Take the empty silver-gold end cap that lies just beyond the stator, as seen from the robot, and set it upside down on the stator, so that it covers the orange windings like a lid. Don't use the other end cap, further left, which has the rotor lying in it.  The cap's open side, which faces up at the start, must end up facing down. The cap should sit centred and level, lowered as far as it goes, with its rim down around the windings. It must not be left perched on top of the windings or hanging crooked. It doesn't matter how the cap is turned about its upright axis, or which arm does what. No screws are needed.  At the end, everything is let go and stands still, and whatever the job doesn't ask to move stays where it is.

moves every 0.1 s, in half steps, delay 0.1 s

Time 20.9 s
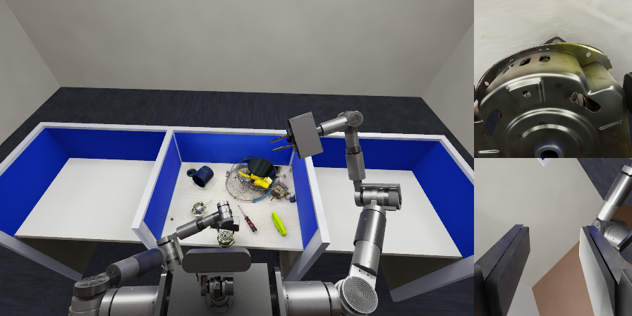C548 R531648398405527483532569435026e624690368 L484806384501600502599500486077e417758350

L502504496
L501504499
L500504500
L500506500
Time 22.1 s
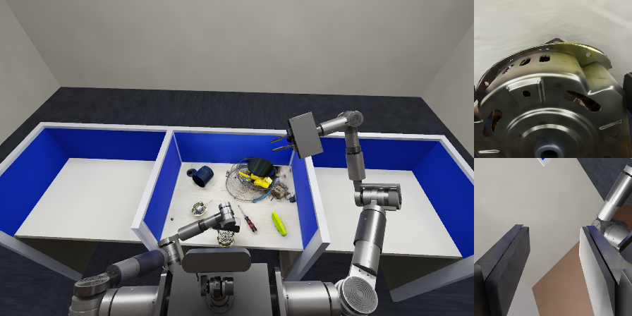C548 R531648398405527483532569435026e624690368 L484809384499600502599501486077e418759349

L499504499
L499504499e509506492
L500500500
L500500500
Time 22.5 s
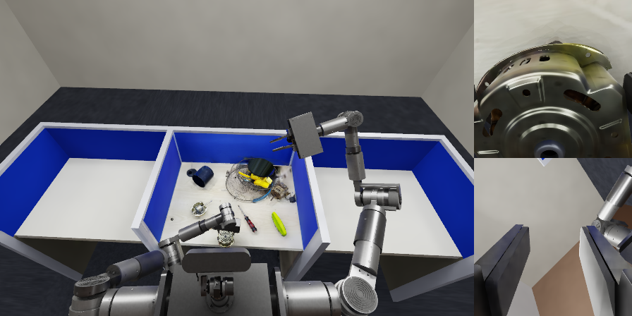C548 R531648398405527483532569435026e624690368 L484809384498600503599502485077e419760348

hold
hold
hold
L500500500500500500514
hold
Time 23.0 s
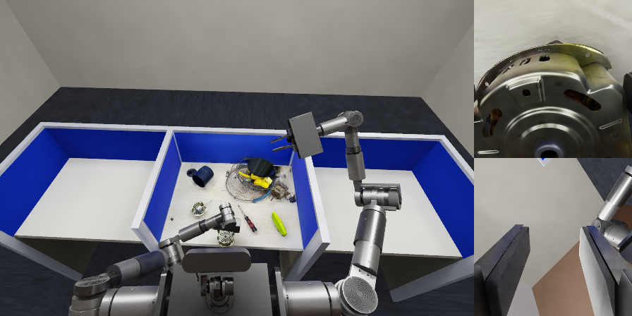C548 R531648398405527483532569435026e624690368 L484809384498600503599502486078e419760348

hold
hold
hold
hold
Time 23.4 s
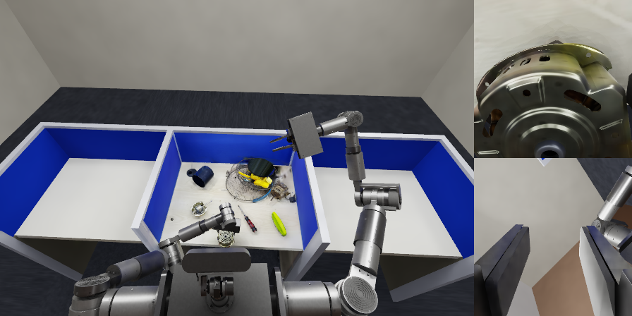C548 R531648398405527483532569435026e624690368 L484809384498600503599502486082e419760348

hold
L500496506
L501492510
L502482511
L502470511
L502450509
